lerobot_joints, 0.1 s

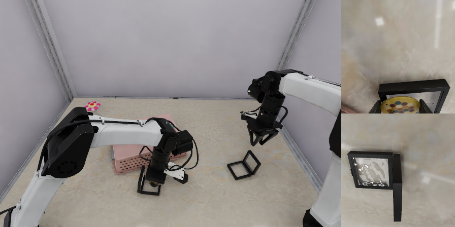R joints 14 104 92 -84 -5 -3, 296 -316 135, -15 5 -99, 27 -96 -9, 34. L joints -61 130 103 -70 -5 39, 209 56 23, 1 16 -99, -98 18 2, 42. Camera -170 11 650, 77 -1 -64, 0 -100 2
{"right_j1.pos": 14.0, "right_j2.pos": 104.4, "right_j3.pos": 91.5, "right_j4.pos": -84.3, "right_j5.pos": -4.6, "right_j6.pos": -2.9, "right_grip.pos": 35, "left_j1.pos": -60.9, "left_j2.pos": 129.9, "left_j3.pos": 102.7, "left_j4.pos": -70.4, "left_j5.pos": -5.0, "left_j6.pos": 38.9, "left_grip.pos": 44}

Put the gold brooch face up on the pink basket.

{"right_j1.pos": 14.0, "right_j2.pos": 104.4, "right_j3.pos": 91.5, "right_j4.pos": -84.3, "right_j5.pos": -4.6, "right_j6.pos": -2.9, "right_grip.pos": 36, "left_j1.pos": -60.9, "left_j2.pos": 129.0, "left_j3.pos": 104.5, "left_j4.pos": -73.9, "left_j5.pos": -6.1, "left_j6.pos": 38.8, "left_grip.pos": 32}
